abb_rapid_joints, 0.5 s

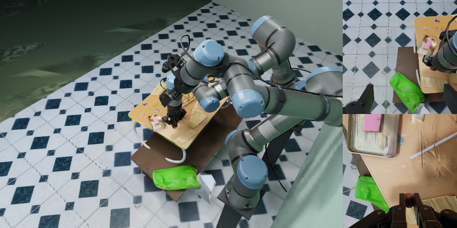R joints -31 -124 -83 -63 90 81, 460 218 71, 0 0 -100, -37 -93 1, 13. L joints -46 -53 -111 -85 70 40, 371 357 416, 48 -1 -88, 0 -100 1, 88. Camera -68 903 1073, 43 -54 -73, -78 -63 0
T_ROB_R: MoveAbsJ [-30.6,-124.0,-83.1,-62.9,89.9,80.7], vmax, fine, tool0;
T_ROB_R: g_MoveTo 13.3;
T_ROB_L: MoveAbsJ [-45.7,-52.7,-110.9,-85.2,70.2,39.8], vmax, fine, tool0;
T_ROB_L: g_MoveTo 87.6;

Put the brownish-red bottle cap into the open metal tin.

T_ROB_R: MoveAbsJ [-35.5,-133.1,-64.3,-72.5,89.9,84.7], vmax, fine, tool0;
T_ROB_R: g_MoveTo 0.4;
